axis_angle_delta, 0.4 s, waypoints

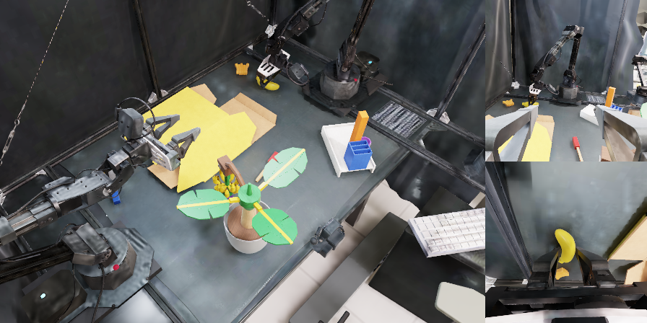R 212 -322 19, 18 5 -98, -15 99 2, 28. L 12 176 305, 4 -100 1, -99 -3 10, 63. Camera -510 512 918, 45 -44 -78, -71 -71 0

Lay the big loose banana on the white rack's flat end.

right position: -0.7 0.5 4.3; rotation: -0.24 0.23 0.94 1.9; gripper: 0.0
left rotation: -0.98 0.17 -0.09 0.1
